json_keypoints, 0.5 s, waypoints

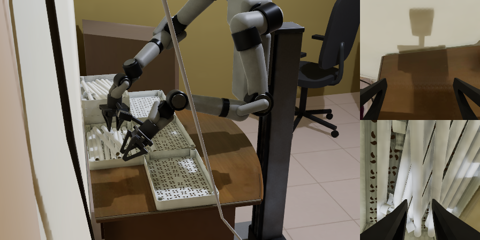R 560 -46 78, 10 2 -100, 96 27 10, 32. L 551 279 128, 75 13 -65, -1 -98 -20, 89. Base. Camera 681 1656 834, -20 -90 -39, -98 22 0
{"right": {"points": [548.5, -48.0, 197.0, 535.2, -52.9, 75.0, 585.0, -38.6, 80.1]}, "left": {"points": [461.7, 263.6, 206.4, 550.5, 225.5, 116.7, 551.9, 332.0, 139.0]}, "base": [0.0, 0.0, 0.000]}

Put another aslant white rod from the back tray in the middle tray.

{"right": {"points": [547.4, -44.4, 155.4, 533.6, -48.6, 33.9, 579.1, -35.8, 37.6]}, "left": {"points": [461.7, 263.6, 206.5, 550.7, 225.7, 117.0, 551.9, 332.3, 139.3]}, "base": [-0.2, 0.0, 0.000]}
